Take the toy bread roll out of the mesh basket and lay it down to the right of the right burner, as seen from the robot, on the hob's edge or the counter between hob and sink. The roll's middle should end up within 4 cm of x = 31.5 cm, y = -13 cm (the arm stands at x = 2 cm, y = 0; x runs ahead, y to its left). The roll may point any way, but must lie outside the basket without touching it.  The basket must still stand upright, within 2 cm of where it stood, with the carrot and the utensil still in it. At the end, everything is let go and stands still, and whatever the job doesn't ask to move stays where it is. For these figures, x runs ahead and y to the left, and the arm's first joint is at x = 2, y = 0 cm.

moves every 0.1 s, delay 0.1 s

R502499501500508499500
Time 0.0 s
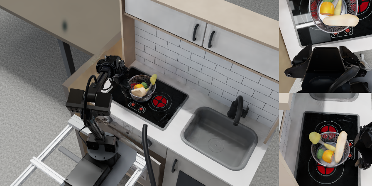C553 R484728429511599511430500572056

R504497502500517498500
R506496502500519497500
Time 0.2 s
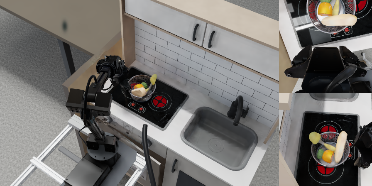C553 R485728429513599510437500578056

R506495503500519498500
R505495503499519498500
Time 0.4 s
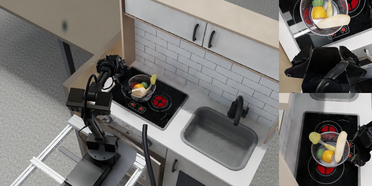C553 R486727430516598509449501586056

R506496504499519497500
R506496503499519497500
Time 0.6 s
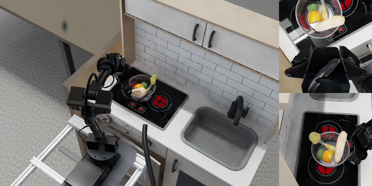C553 R488727430519598506462502592056

R506496503499519498500
R506496504499519498500
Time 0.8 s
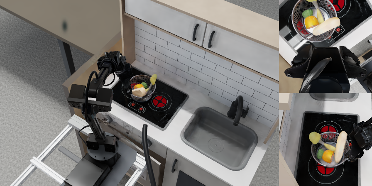C553 R489726431521598503474502597056

R507496504499519497500
R507496503499519497500
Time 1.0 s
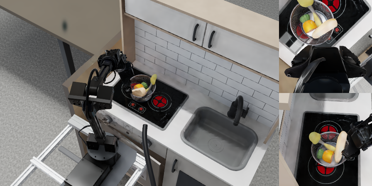C553 R490726432524597500488503599056

R507496503499520497500
R508497503499520497500
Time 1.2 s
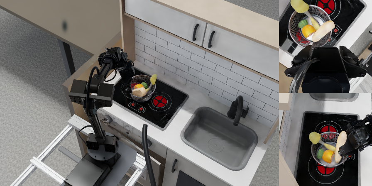C553 R491725432526597496504503600056

R508497503500520498500
R509497503500520498500
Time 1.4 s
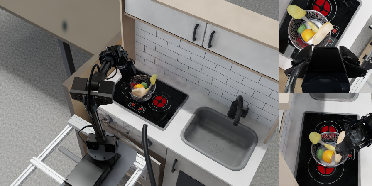C553 R492725433526596493517503599056

R510497502499521497500
R510497502499521497500
